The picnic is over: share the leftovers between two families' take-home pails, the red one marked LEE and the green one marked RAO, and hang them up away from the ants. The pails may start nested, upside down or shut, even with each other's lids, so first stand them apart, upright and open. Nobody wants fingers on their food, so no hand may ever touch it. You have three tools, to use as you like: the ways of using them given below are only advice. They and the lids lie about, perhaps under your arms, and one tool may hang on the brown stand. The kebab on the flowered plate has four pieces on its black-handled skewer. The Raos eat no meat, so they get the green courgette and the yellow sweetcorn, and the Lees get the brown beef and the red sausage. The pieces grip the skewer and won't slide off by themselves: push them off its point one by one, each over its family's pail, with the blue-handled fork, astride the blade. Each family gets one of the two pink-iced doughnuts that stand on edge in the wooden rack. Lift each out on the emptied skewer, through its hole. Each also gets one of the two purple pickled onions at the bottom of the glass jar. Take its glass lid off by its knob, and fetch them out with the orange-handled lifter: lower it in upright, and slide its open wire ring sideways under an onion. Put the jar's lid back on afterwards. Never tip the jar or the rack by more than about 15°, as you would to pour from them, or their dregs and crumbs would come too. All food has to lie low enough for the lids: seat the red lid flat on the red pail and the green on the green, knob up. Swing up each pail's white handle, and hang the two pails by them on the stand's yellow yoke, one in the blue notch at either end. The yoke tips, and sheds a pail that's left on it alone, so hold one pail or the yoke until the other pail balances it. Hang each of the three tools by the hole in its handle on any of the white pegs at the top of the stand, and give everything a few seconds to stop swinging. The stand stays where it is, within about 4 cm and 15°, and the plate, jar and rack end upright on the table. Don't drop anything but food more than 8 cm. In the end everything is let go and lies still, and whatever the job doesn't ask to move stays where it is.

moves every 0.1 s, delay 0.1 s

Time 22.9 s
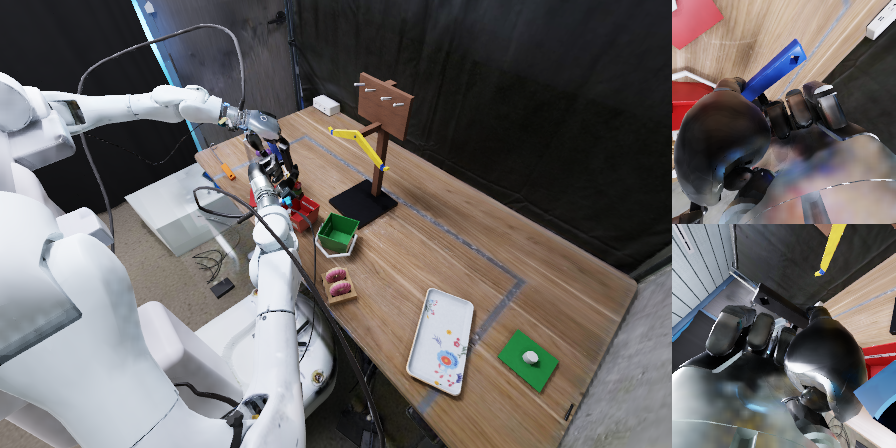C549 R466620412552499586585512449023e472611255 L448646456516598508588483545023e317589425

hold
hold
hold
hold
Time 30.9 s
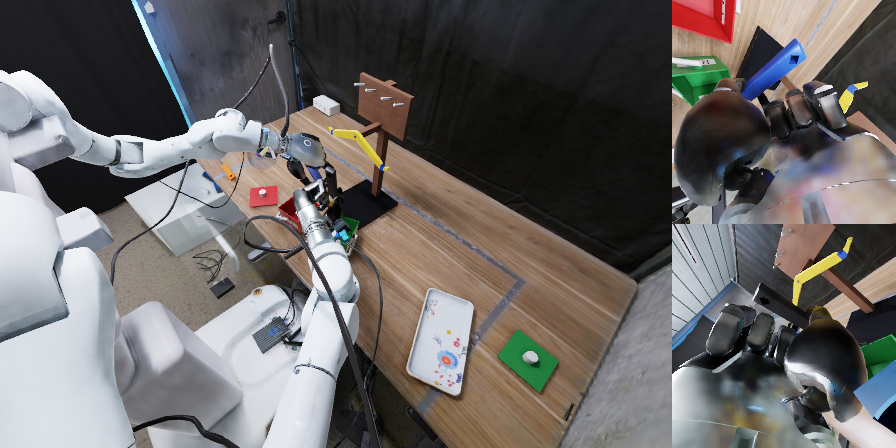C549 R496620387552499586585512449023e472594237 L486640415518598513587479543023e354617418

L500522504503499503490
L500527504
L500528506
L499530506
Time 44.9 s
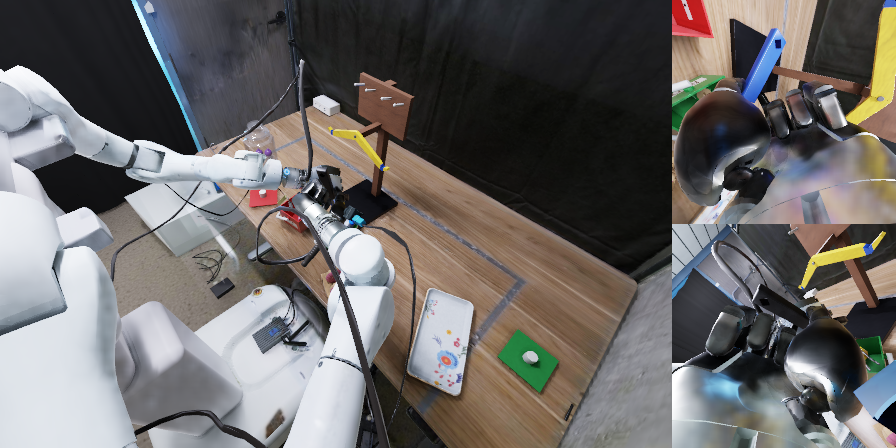C549 R494615381529505595595490471022e477585236 L496652410513583554595474517023e368618415

L501508501
L501508502
L501508502
L500505501
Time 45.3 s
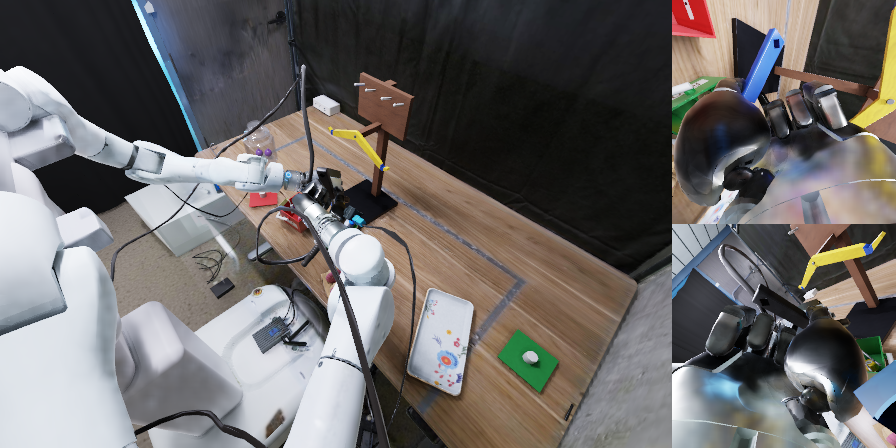C549 R494615381529505595595490471022e477585236 L496655410513583554595474517023e368619414

hold
hold
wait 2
R497485498
R495471495
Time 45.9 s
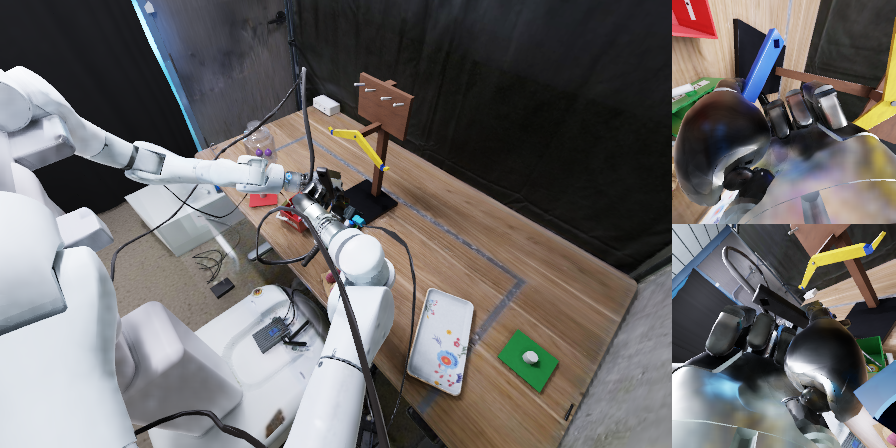C549 R494615381529505595595491471022e476585236 L496656410512583554595475517023e367619414

R501472487501505505490 L496492517
R508482480501511510490 L493485534
R514499475501515514490e464515476 L488478552498499499490
R517507474502516516490e462519479 L486475557496498498490
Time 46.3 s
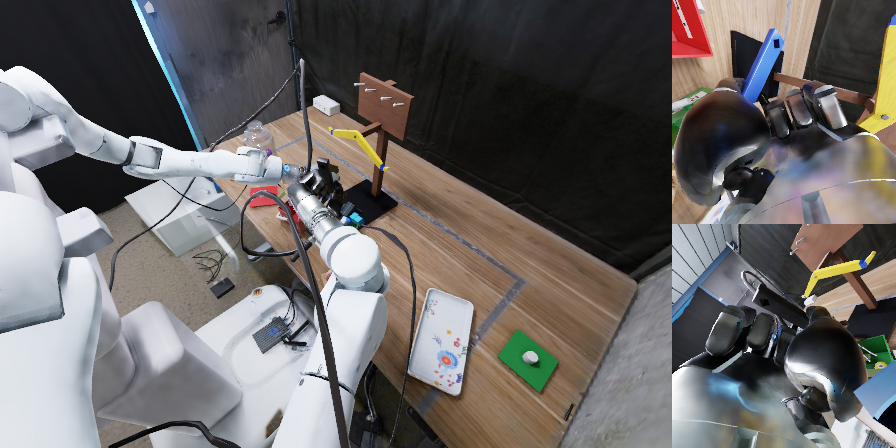C549 R495606375538507592592501462022e470582229 L494654418512584552596476517023e363616418

R519513472502518518490 L478490559488496498490
R520513471502519519490 L472506555480495497490
R519514470503520520490 L466516560478493499490
R520514470503520520490 L465518562478493499490
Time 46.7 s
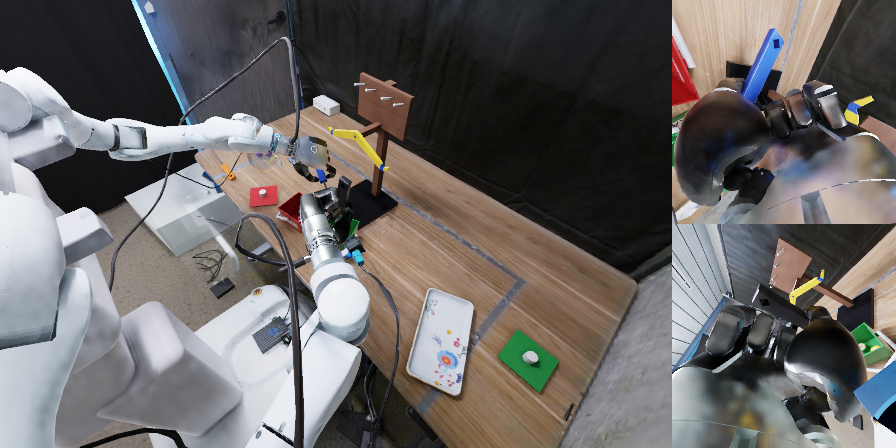C549 R503610364558516580575526440022e454588222 L485653437513594531594478526023e352608427

R519515470502519520490 L466516562478493498490
R519514470502519520490 L465518562478493499490
R517513473502518518490 L468518556480494500490
R515512476502516516490 L471516552482494500490e508485513
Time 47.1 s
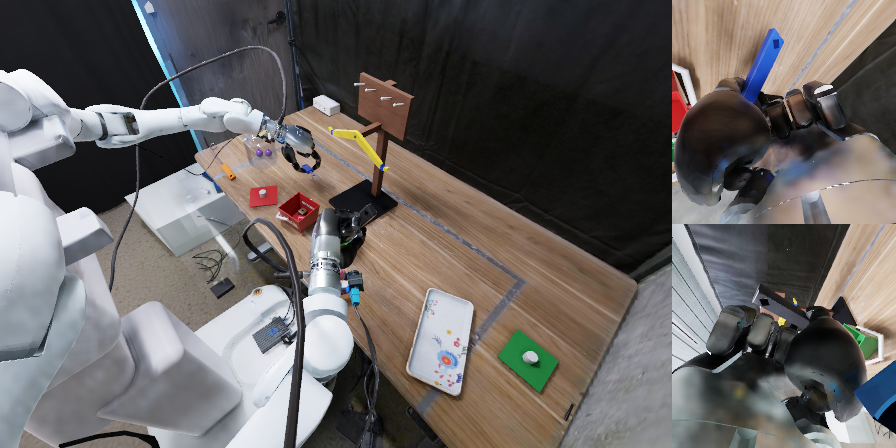C549 R511616352571533562545547424022e439591217 L472660458514599499592488538023e344601432

R513510479502514514490 L483520532490496500490e509493507
R513509480502513513490 L492528515
R513509480502512513490 L500527497
R513509480501512513490 L501522495
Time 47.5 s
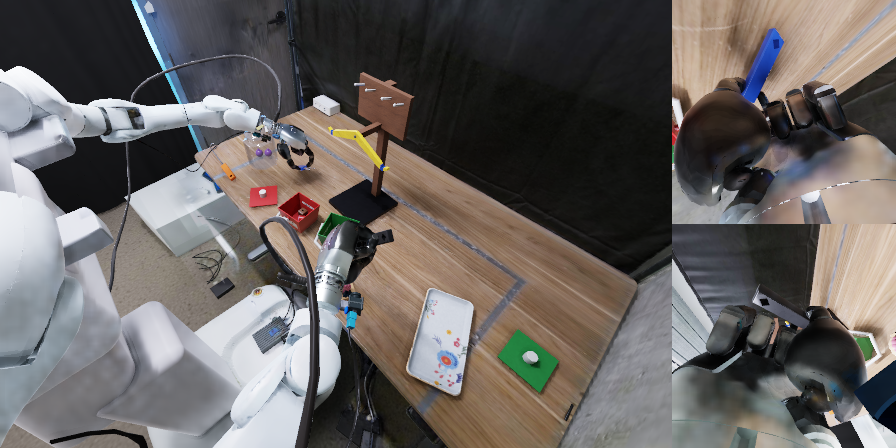C549 R517620343574546548517557419022e431592216 L466669469514598488590492543023e347599434

R513509480501513513490 L502518497
R513508481502513513490 L501519497
R513508481502513513490 L500521496
R513508480502513513490 L500521497
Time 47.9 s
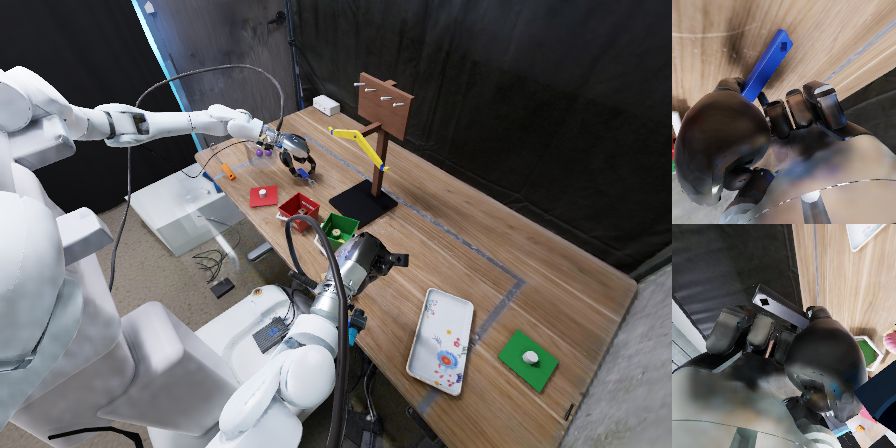C549 R523624334571562534486560421022e426593216 L468677467515598488590492543023e350602432

R513508481502512513490 L500517497
R513508481501512513490 L499514497
R515508478502514515490 L499509499
R517508476503516516490 L498505499
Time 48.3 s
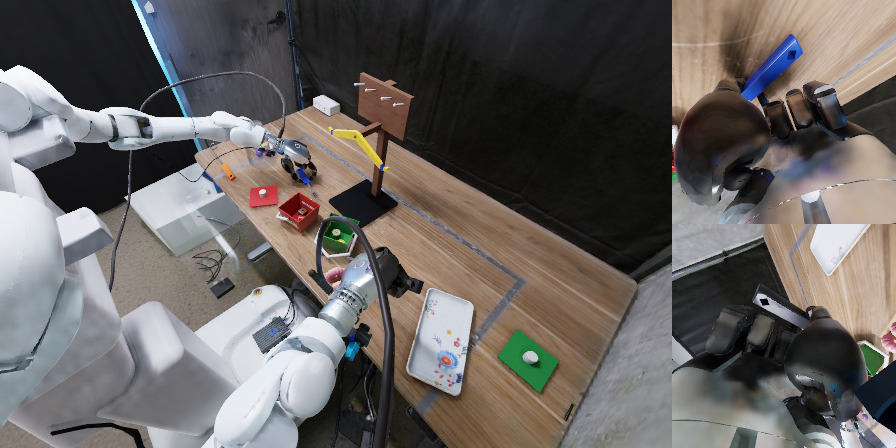C549 R528628326563574524462557427022e424594217 L468682466515598488590492543023e352603432

R521509474503518518490 L498502500
R522509473503519519490
R523509472503520518490
R523510471503520518490
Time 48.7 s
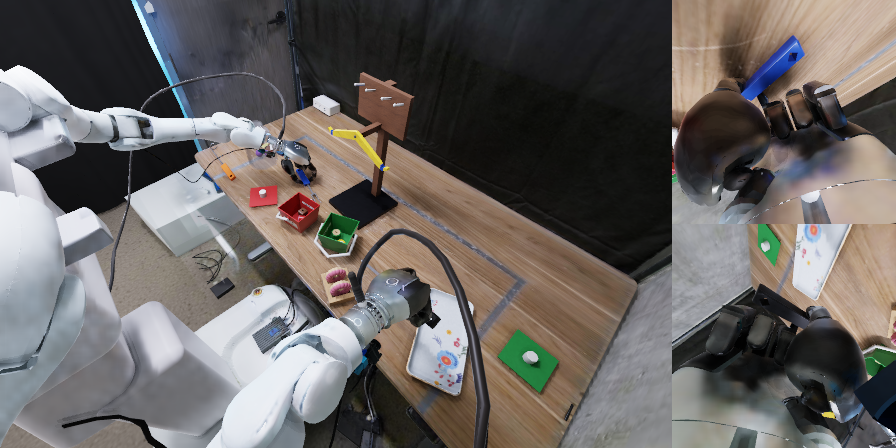C549 R535633315545588513430544444022e425597219 L468683466515598488590492544023e352603431

R521508475502517517490
R519506478502515515490
R516503483502511510490
R513503487502509508490
